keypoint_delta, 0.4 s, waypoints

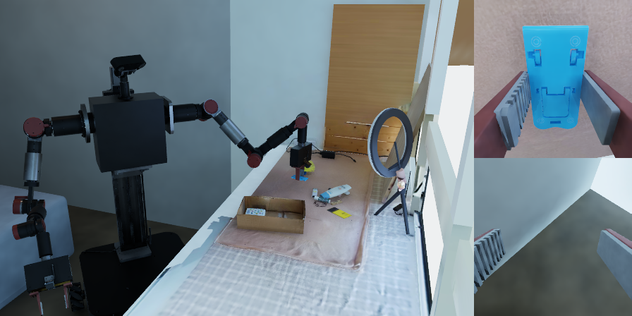R -602 934 1120, 33 68 -66, -91 3 -42, 70. L 308 785 1890, 0 100 -1, -59 -1 -81, 35. Base. Head 28 46. Camera 843, 0 34 94, 100 0 0

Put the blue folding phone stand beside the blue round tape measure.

R500500500501500501501500501 L493520573524500528472500476 B500500502
